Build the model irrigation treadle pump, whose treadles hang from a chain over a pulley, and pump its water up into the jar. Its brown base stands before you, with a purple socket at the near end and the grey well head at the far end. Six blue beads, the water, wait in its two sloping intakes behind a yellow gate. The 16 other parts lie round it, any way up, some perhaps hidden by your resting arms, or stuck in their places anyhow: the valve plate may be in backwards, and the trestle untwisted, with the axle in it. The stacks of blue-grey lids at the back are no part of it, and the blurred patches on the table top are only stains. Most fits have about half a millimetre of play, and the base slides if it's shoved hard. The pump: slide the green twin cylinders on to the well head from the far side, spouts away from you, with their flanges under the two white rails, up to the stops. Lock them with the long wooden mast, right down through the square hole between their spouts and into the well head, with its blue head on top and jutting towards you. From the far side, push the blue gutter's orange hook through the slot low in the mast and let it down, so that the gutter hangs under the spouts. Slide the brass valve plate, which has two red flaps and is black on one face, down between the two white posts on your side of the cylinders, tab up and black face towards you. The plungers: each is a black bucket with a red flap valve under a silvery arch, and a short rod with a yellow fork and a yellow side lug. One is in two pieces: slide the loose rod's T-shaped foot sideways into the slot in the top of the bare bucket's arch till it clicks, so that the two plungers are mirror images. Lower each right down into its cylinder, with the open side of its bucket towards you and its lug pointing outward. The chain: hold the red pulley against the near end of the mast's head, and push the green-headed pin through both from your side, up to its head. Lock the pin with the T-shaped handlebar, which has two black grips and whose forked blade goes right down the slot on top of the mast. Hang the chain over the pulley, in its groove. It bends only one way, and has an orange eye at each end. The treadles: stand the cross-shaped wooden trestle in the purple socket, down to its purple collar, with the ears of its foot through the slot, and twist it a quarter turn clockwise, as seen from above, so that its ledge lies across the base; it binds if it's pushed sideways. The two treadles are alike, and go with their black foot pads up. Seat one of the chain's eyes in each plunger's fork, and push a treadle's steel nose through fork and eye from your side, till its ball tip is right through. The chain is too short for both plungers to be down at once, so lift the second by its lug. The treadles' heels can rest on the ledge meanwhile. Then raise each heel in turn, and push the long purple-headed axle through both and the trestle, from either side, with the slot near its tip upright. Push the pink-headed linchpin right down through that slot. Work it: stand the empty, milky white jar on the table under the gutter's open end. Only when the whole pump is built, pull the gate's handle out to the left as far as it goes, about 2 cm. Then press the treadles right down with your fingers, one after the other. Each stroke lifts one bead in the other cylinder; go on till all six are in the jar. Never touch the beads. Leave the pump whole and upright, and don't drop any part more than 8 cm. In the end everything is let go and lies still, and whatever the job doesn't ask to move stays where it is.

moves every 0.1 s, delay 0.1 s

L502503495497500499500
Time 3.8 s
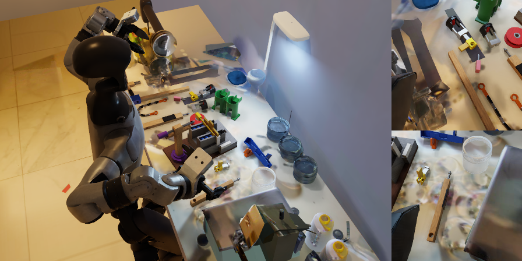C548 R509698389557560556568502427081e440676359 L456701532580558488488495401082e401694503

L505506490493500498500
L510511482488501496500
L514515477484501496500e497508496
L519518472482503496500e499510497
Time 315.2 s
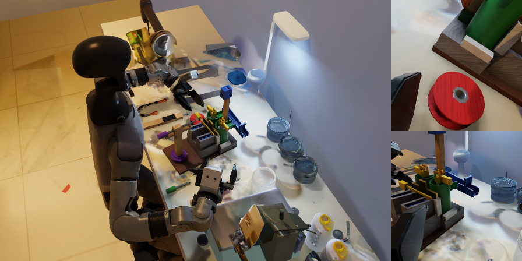C548 R517711413532502595595500468069e456714365 L501741493562529427440458432075e433719505

L491508510518508486500
L492508509516507488500
L494504507512505491500
L495503506509505492500
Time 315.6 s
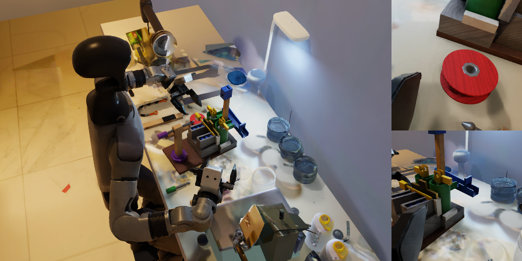C548 R517711413532502595595500468069e456714365 L498745495560536428430480432075e431720505

L496502506508504493500
L496503506508503494500e498496503
L497501504506502495500e497495504
L498500504504502495500
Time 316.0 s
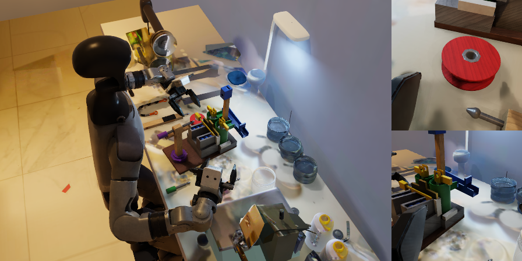C548 R517711413532502595595500468069e456714365 L496747496558539429426491434075e430720505

L499499504504502495500
L498500506505502495500
L498500505505502495500
L499498504503501497500
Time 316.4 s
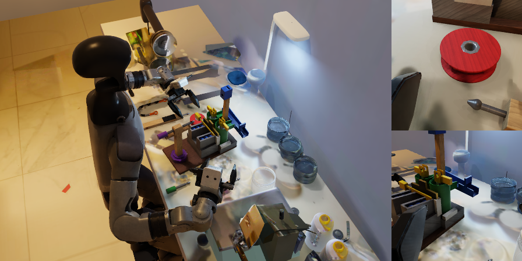C548 R517711413532502595595500468069e456714365 L495749496558540430424497435075e430719505

L500497503
L500496503
L500496503
L500496503
L500496503
L500496503
L500496503
L500496503
L500496503
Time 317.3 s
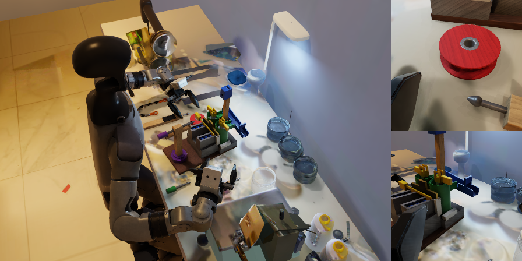C548 R517711413532502595595500468069e456714365 L495749497558541430423499436075e430719505

L500497502
L500498502
hold
hold
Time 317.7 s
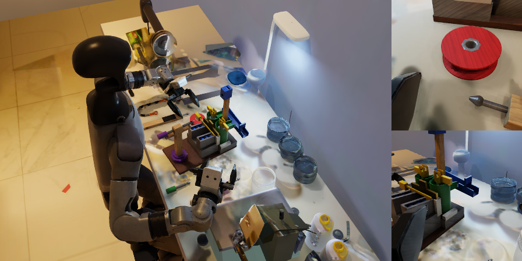C548 R517711413532502595595500468069e456714365 L495749497559541430423499436075e430719505

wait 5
L504502495
L508505490500501499500
L509507486
L508508486
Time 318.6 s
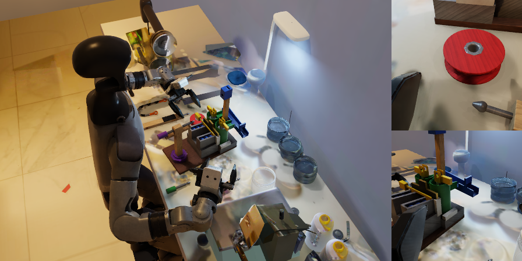C548 R517711413532502595595500468069e456714365 L497749496559540430423501436075e431720505

L505506491
L505505491
L505505491
L505504491
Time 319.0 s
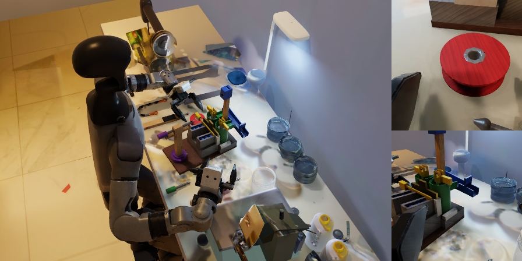C548 R517711413532502595595500468069e456714365 L499751493559540430423501436075e432721504

L503503493
L502503494
L503503493
L504503492
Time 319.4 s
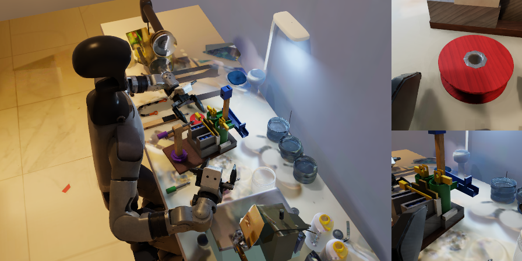C548 R517711413532502595595500468069e456714365 L500752492559541430423501436075e433722503

L504503492
L502503494
L501502495499501501460
L501501496499502501460
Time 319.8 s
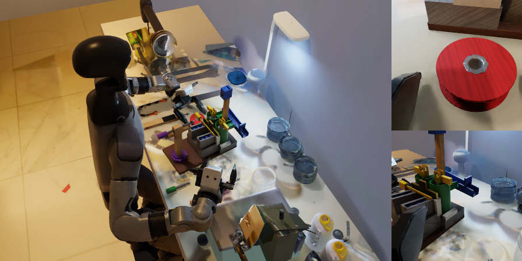C548 R517711413532502595595500468069e456714365 L501752490558541430423501436068e433722503

L501501496499501501460
L500502497499501500460
L500502496499501500460
L500502497500500500460
